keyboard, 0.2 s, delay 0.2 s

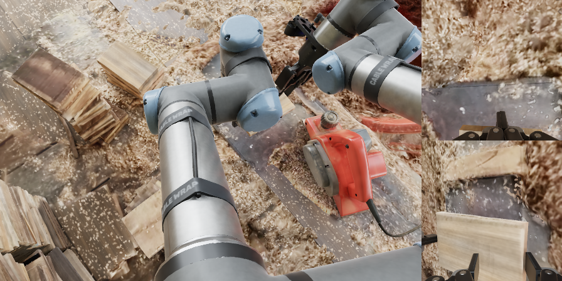R 182 747 427, -47 82 -32, 68 57 46, 53. L 63 753 346, 4 100 -8, -55 9 83, 0. Camera 811, 0 93 37, 100 0 0

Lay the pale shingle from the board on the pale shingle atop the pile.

R> a5 r6 s8 q1 x1 L> a6 r6 s8
